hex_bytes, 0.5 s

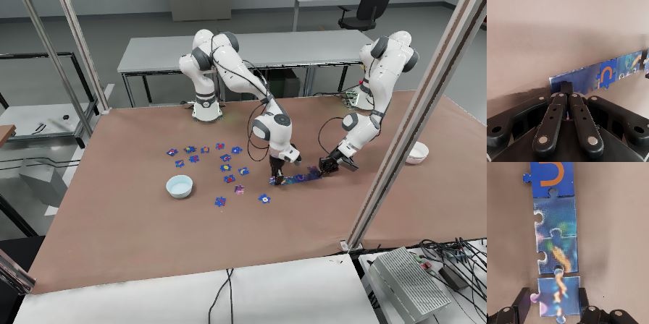R 155 966 916, 1 100 0, 19 0 -98, 54. L 377 971 958, -56 82 -8, -82 -57 -12, 0. Camera 987, 0 68 73, 100 0 0

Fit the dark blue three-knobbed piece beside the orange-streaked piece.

81380781480B80F80A850800800800800800800FFF
